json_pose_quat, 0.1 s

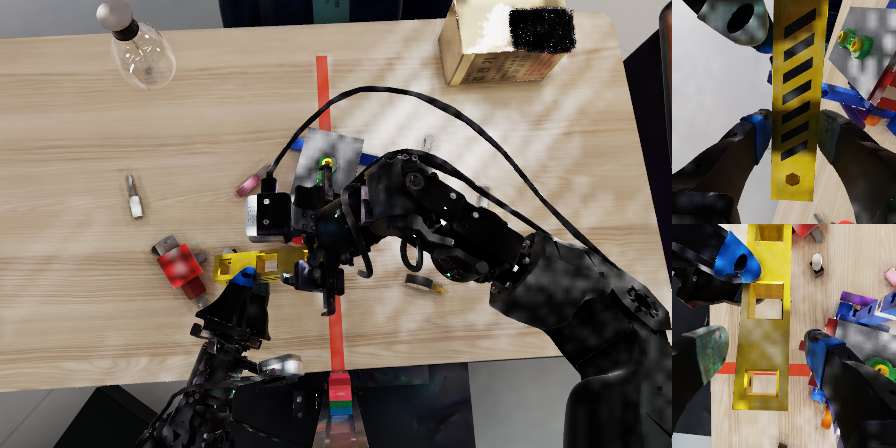R 243 51 188, -10 58 -81, 99 -3 -15, 48. L 226 93 156, 92 -38 -3, -13 -25 -96, 28. Camera 154 1 750, 22 -2 -98, -5 -100 1
{"right": {"position": [0.243, 0.051, 0.188], "rotation": [0.261, -0.697, -0.646, -0.167], "gripper": 0.048}, "left": {"position": [0.226, 0.093, 0.156], "rotation": [0.301, -0.479, 0.533, -0.629], "gripper": 0.028}}

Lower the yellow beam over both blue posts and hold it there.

{"right": {"position": [0.238, 0.060, 0.175], "rotation": [0.265, -0.697, -0.647, -0.162], "gripper": 0.047}, "left": {"gripper": 0.000}}
